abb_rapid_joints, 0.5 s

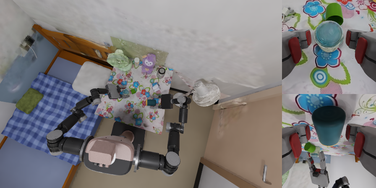R joints -41 81 -102 51 57 -95 -90, 466 -235 35, -2 67 -74, -99 -11 -7, 99. L joints -129 -92 142 -84 -33 73 3, 533 58 44, 29 -50 -82, -88 -48 -1, 95. Camera 222 -163 1338, 24 4 -97, 17 -99 0
T_ROB_R: MoveAbsJ [-41.0,81.3,-102.1,51.3,57.5,-95.3,-90.4], vmax, fine, tool0;
T_ROB_R: g_MoveTo 98.5;
T_ROB_L: MoveAbsJ [-128.8,-91.9,142.4,-83.7,-33.1,73.2,3.1], vmax, fine, tool0;
T_ROB_L: g_MoveTo 94.9;

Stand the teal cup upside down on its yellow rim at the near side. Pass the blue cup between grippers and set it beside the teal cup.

T_ROB_R: MoveAbsJ [-40.6,82.0,-102.7,48.8,57.3,-94.0,-91.9], vmax, fine, tool0;
T_ROB_R: g_MoveTo 2.1;
T_ROB_L: MoveAbsJ [-128.3,-92.4,142.6,-82.3,-32.5,72.1,3.5], vmax, fine, tool0;
T_ROB_L: g_MoveTo 2.1;
